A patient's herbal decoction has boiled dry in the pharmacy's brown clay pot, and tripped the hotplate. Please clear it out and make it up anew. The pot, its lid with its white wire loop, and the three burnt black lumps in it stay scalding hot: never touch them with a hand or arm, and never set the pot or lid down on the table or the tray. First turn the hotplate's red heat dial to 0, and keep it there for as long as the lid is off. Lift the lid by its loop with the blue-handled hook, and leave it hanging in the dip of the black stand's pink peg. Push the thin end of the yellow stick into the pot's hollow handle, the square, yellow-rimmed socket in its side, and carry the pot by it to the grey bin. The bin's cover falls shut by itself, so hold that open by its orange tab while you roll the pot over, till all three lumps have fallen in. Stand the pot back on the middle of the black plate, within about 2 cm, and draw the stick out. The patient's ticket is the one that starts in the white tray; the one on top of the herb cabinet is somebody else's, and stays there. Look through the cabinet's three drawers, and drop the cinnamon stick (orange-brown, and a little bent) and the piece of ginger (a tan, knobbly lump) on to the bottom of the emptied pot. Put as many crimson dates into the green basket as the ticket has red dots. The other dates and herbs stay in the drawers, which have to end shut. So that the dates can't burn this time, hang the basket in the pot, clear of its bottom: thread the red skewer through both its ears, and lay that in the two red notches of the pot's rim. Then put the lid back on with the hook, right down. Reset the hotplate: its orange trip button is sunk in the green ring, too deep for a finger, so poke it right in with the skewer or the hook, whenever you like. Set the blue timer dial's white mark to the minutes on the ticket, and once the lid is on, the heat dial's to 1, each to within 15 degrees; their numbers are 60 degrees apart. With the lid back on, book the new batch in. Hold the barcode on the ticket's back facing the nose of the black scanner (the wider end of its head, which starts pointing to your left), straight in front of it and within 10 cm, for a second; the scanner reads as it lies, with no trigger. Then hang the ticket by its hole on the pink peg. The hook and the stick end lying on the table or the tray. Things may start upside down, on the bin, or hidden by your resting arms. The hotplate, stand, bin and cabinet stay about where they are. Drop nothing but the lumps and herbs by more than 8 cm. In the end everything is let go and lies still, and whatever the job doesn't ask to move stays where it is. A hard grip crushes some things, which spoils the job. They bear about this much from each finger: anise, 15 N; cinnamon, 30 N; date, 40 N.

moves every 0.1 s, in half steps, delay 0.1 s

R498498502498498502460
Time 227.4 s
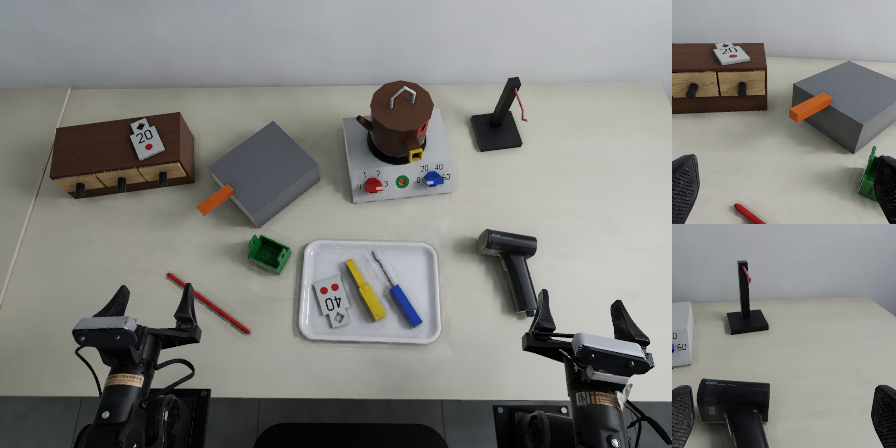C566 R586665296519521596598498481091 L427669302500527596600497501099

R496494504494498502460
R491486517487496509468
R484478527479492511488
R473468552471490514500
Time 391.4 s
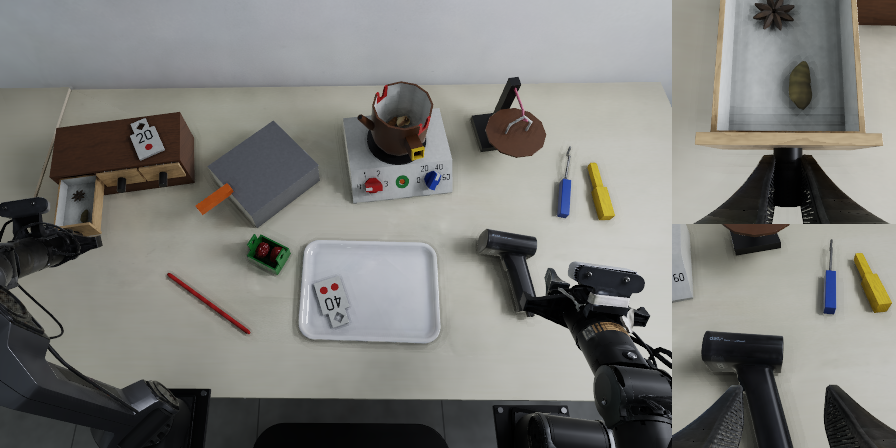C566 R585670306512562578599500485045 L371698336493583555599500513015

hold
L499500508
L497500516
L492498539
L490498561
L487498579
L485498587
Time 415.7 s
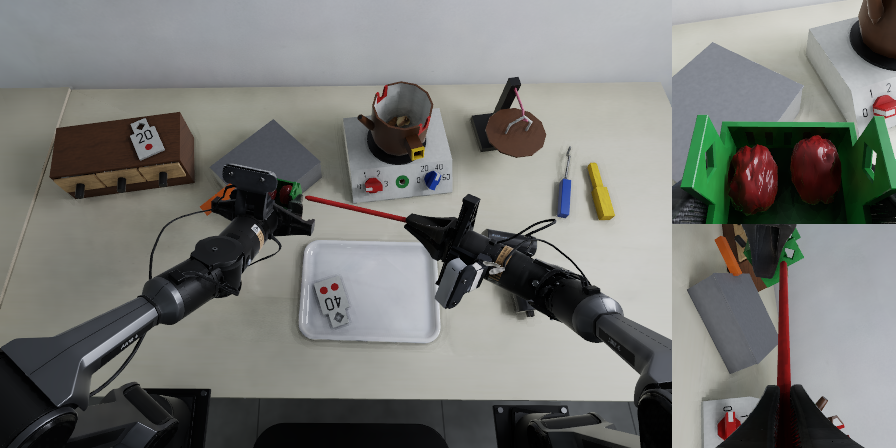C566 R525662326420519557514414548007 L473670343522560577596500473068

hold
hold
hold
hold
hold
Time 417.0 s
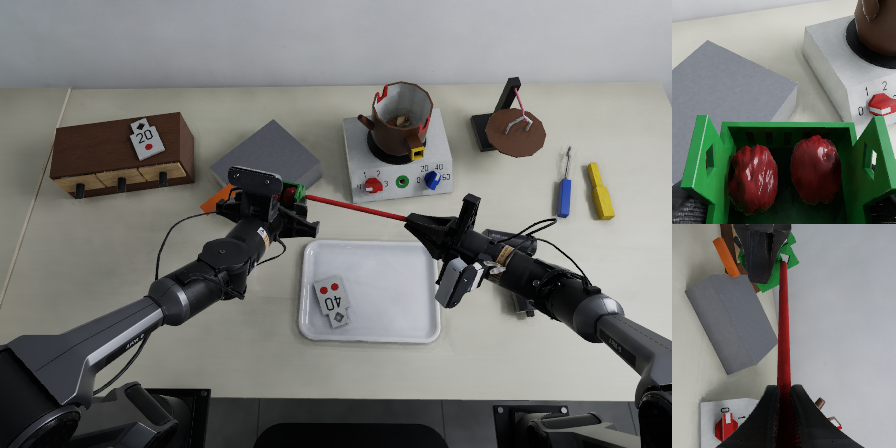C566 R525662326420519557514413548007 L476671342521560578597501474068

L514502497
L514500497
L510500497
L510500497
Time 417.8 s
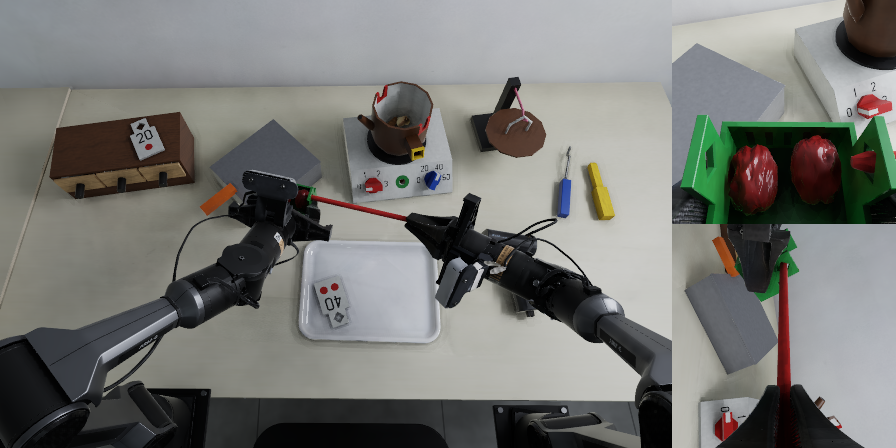C566 R525662326420519557514413548007 L481671341520559578596502473068

L512502495
L514502495
L510502497
L510502497
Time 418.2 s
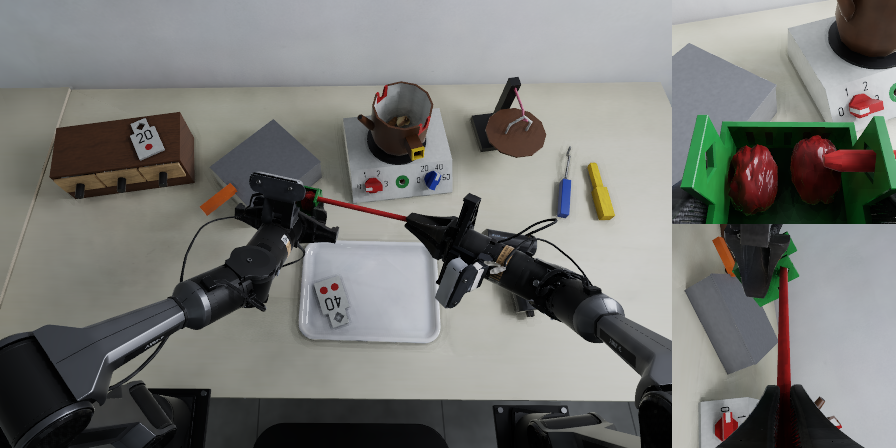C566 R525662326420519557514413548007 L483671341520559578596502473068

L510502495
L514502495
L510502495
L510502497
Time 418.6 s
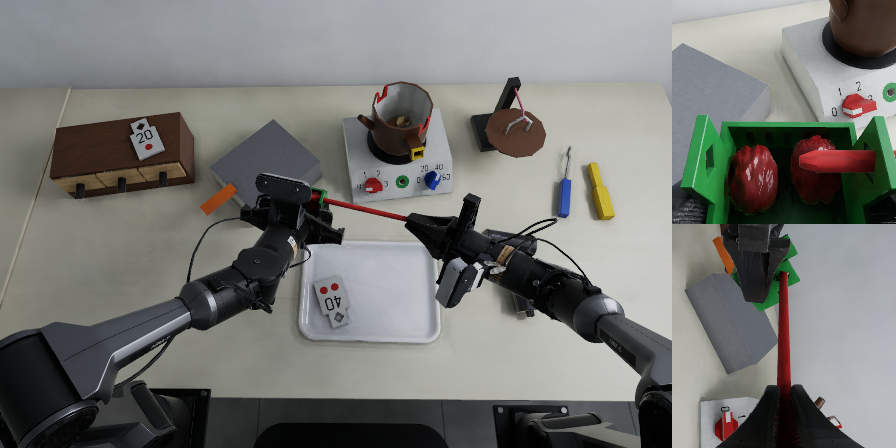C566 R525662326420519557514413548007 L485671340520559578596502473068

L510502495
L512502495
L510502495
L510502497
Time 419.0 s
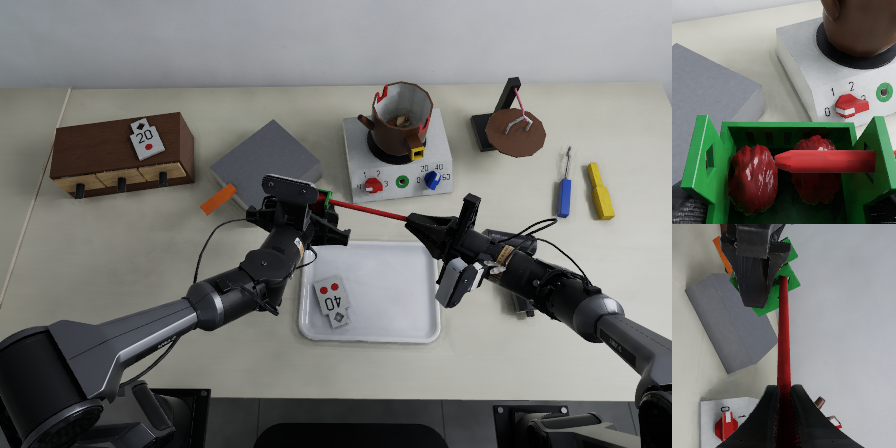C566 R525662326420519557514413548007 L488671339520559578596502473068

L512502497
L514502495
L510502495
L510502495
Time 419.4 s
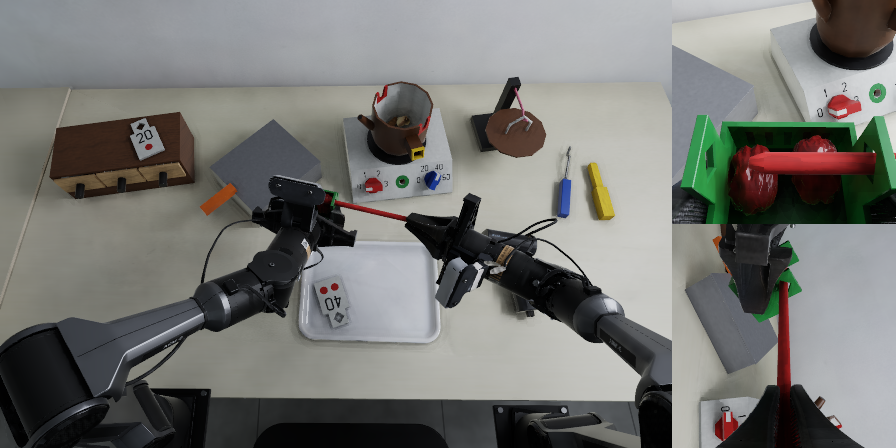C566 R525662326420519557514413548007 L490671339520559578596502474068

L510502495
L514502495
L510502497
L510502497
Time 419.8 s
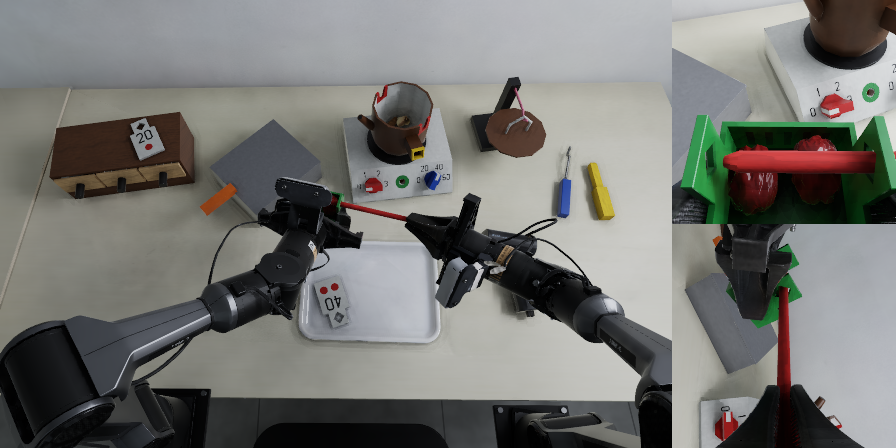C566 R525662326420519557514413548007 L492671338520559578596502474068

L510502495
L512502495
L510502495
L510502495
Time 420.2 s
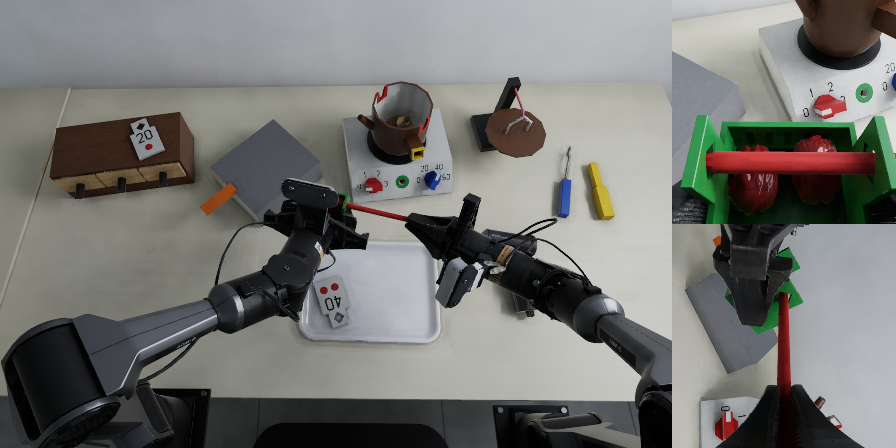C566 R525662326420519557514413548007 L494671338520559578596502474068

L512502495
L510502497
L504502498
hold
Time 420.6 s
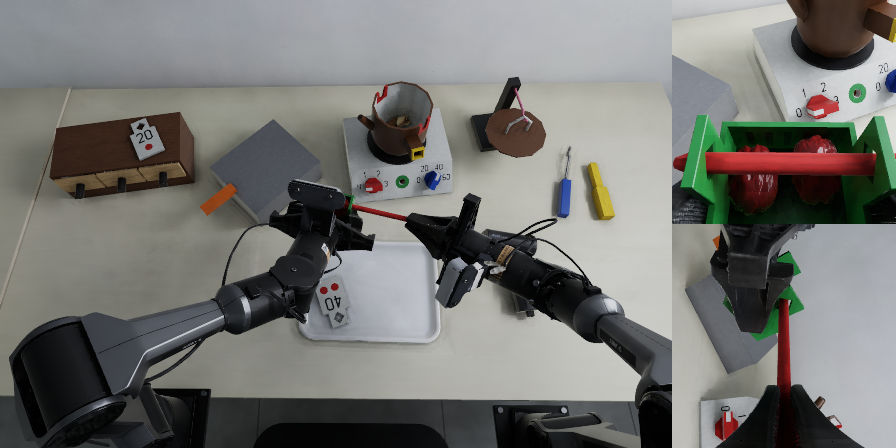C566 R525662326420519557514413548007 L496671337520559578596502474068

hold
hold
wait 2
L502502498
L506502498
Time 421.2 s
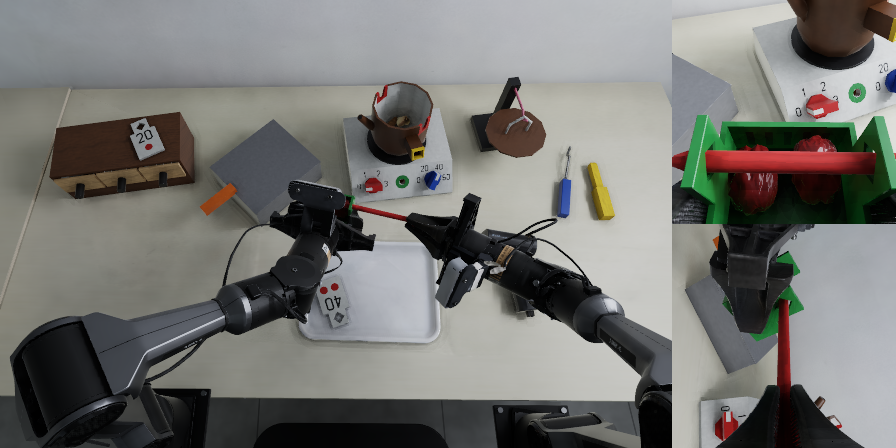C566 R525662326420519557514413548007 L496671337520559578597502474068

L518500495500500498500
L528500492
L535500490
L537498490
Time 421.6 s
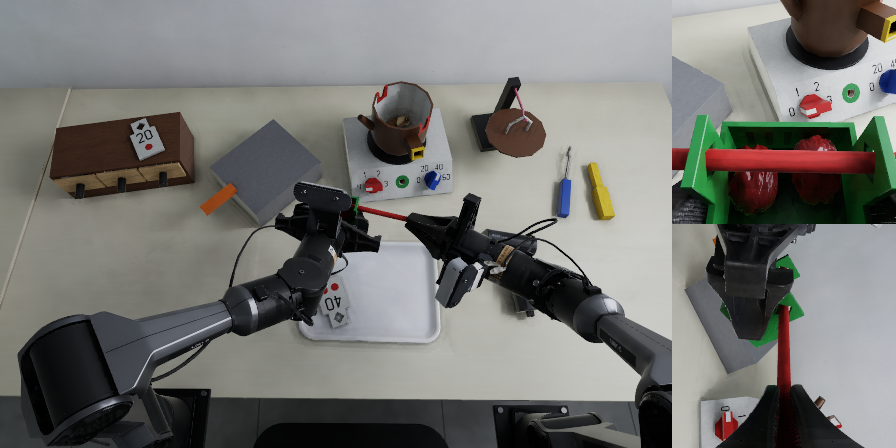C566 R525662326420519557514413548007 L500671336520559578597501474068

L534498492
L530498492
L520498495
L514498495
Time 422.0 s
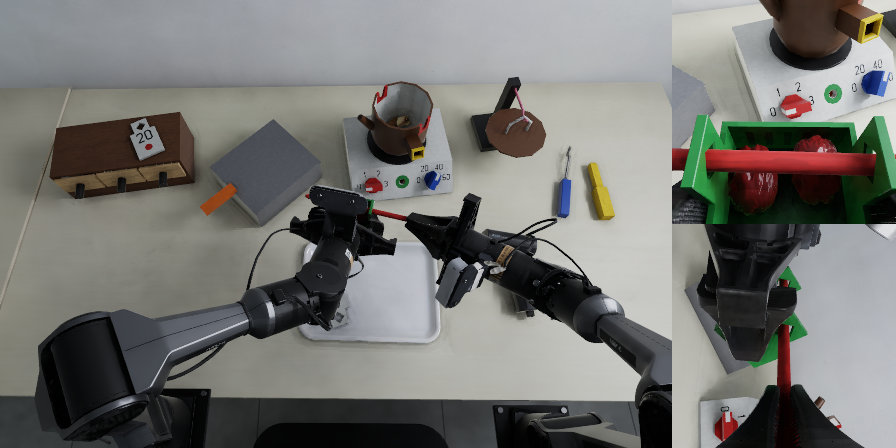C566 R525662326420519557514413548007 L505671335520559578597500475068

L506500498500502500524
L504498500500502500524
L502500500500502502515
hold
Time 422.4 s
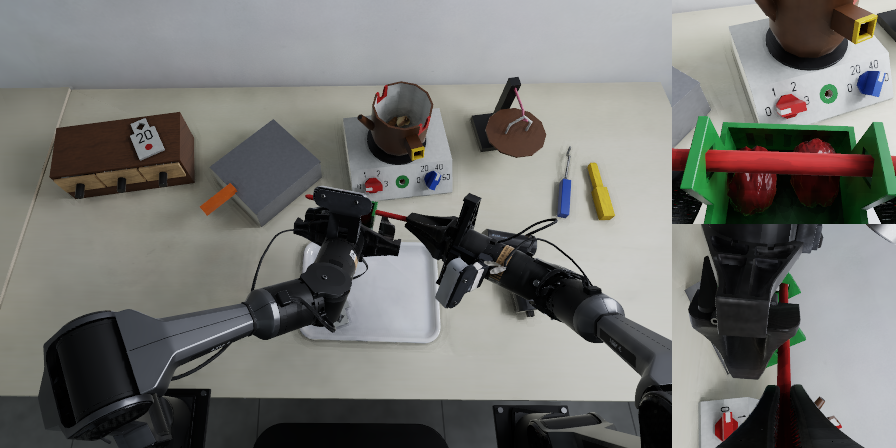C566 R525662326420519557514413548007 L506671335520559578597499475091

hold
hold
hold
L497496490
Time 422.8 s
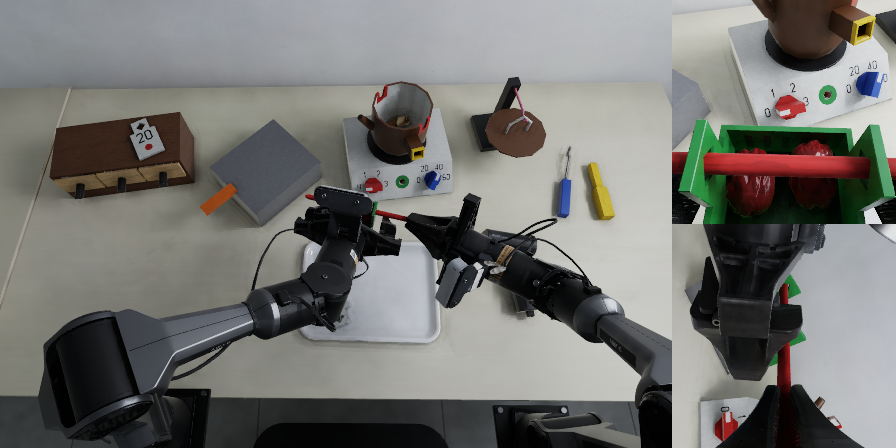C566 R525662326420519557514413548007 L506670335520559578597500475092

L495490482
L490472463
L483456445
L478452439
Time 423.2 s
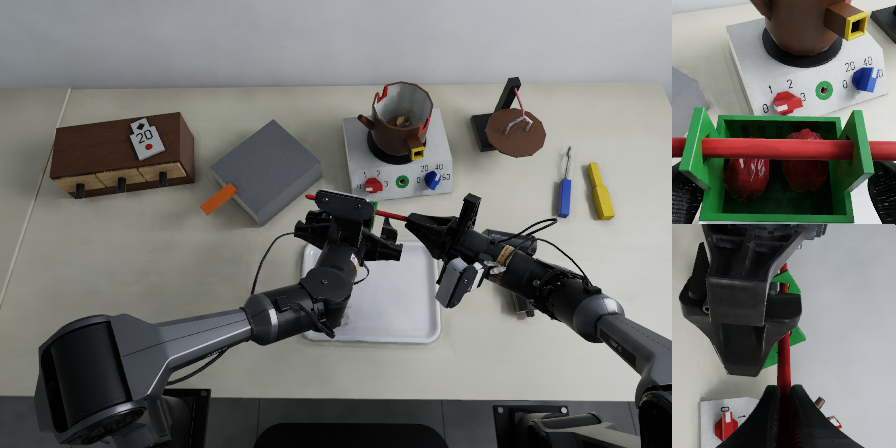C566 R525662326420519557514413548007 L506666328521559578597500474092

L476456441
L479468455
L482478469
L487490483
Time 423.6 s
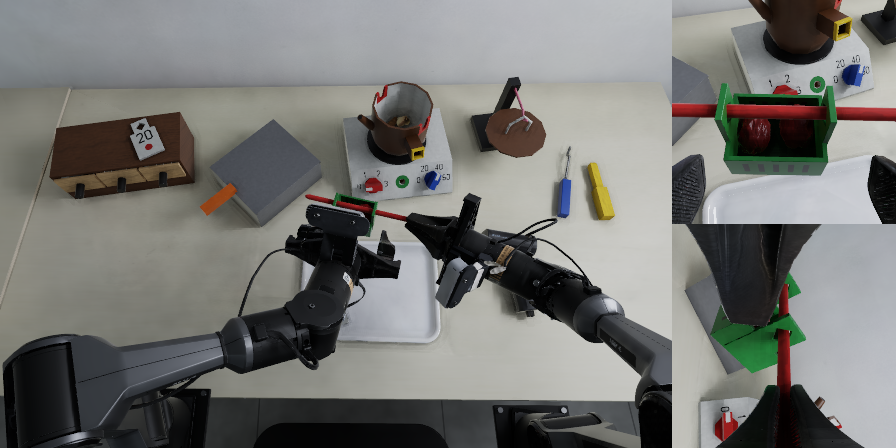C566 R525662326420519557514413548007 L504661322521559578597500474092

L489496491
L492498495
L492498497
L492498497
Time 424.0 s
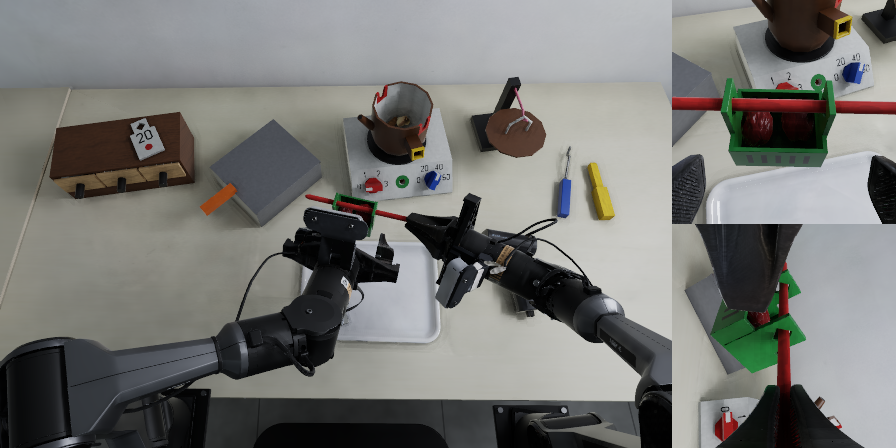C566 R525662326420519557514413548007 L503661321520559578597500475092

L494500498
hold
hold
hold
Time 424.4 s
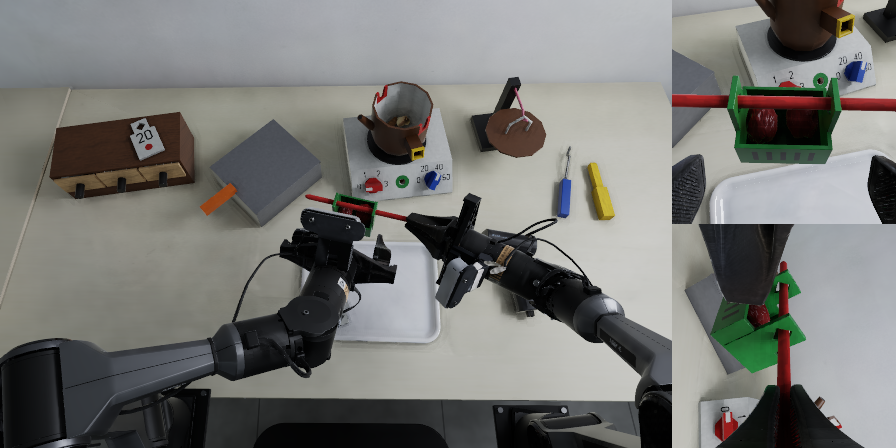C566 R525662326420519557514413548007 L502661321520559578597501475092

hold
R502496508500502500493 L488500499
R507492518502506498493 L472502498498496498500
R515476541506512498493 L434508496498492498500
R522464561508518496493 L403512494498486498500
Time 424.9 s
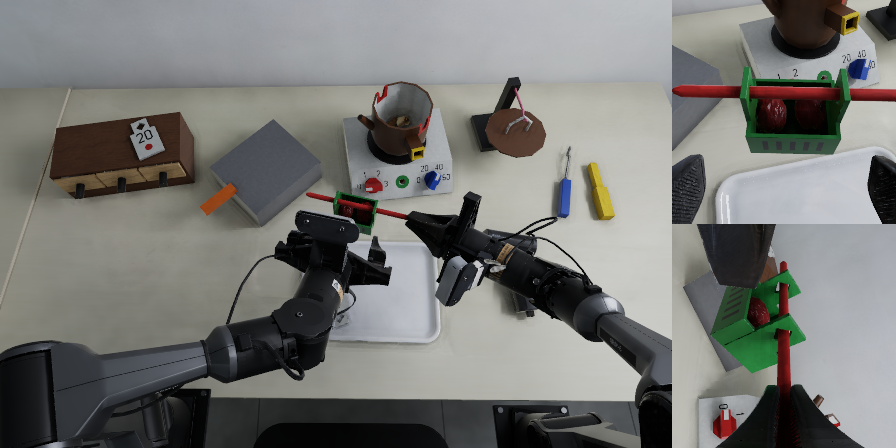C566 R526661330422520560513412546007 L496661319519560578597501476092

R527450580510524495493 L375518494498482498500
R534446590512528495493 L361518495498478498500
R536450596512530495493 L353516493500478498500
R538458598512532495493 L351516493500476498500
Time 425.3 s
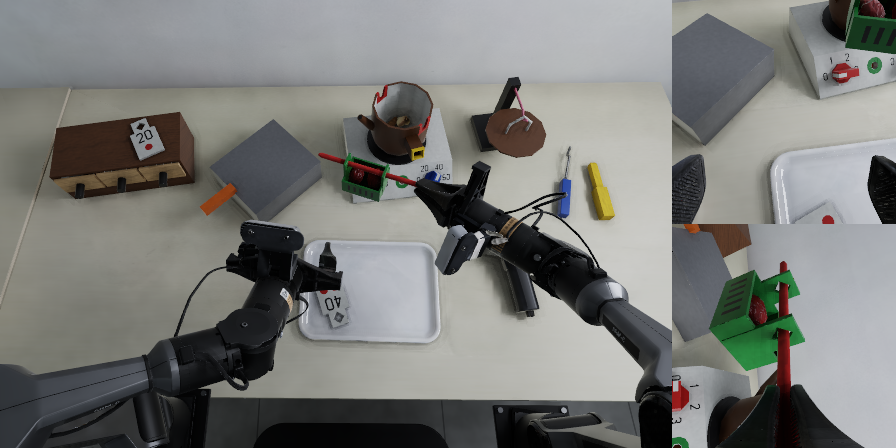C566 R530653342431518570516409538007 L476664318512561579599500484092

R539478604512532493493 L349518491498476498500
R539492606512532493493 L349520491498478500500
R537508606514532493493 L355520489498480500500
R537516604514532493493 L365520488498482500500
